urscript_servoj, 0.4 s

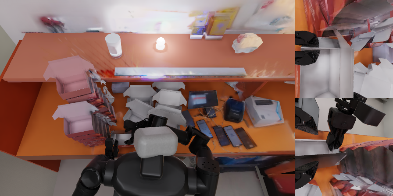R joints -49 -13 69 -118 -24 74 32, 287 183 152, -6 61 -79, 99 10 1, 70. L joints 51 22 0 -138 30 27 26, 284 270 51, 76 9 -64, 11 -99 0, 4. Camera -101 19 1321, 52 3 -85, 9 -100 2
servoj([-0.8592, -0.2336, 1.2031, -2.0622, -0.4230, 1.2937, 0.5577]) # right
rq_move(63) # right
servoj([0.8856, 0.3846, 0.0017, -2.4012, 0.5251, 0.4668, 0.4607]) # left
rq_move(243) # left

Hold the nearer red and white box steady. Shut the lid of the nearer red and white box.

servoj([-0.8393, -0.2578, 1.2407, -2.0834, -0.4865, 1.2769, 0.4652]) # right
servoj([0.8914, 0.3851, -0.0009, -2.3945, 0.5191, 0.4554, 0.4571]) # left
rq_move(202) # left
